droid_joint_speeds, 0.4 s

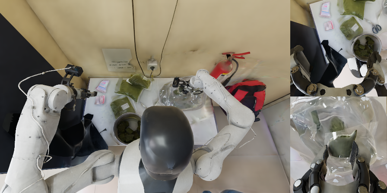R joints 32 -45 -37 -79 1 -41 52, 517 -261 175, 15 26 -95, 94 -32 6, 48. L joints 56 50 -87 -107 -55 -6 -68, 354 349 508, 53 -13 -84, -25 -97 0, 120. Camera 15 55 1183, 41 -2 -91, -2 -100 2

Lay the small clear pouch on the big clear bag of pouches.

[-0.04, -0.01, 0.00, 0.01, -0.04, 0.01, -0.05, 0.97, 0.00, 0.00, 0.00, 0.00, 0.00, 0.00, 0.00, 0.00]
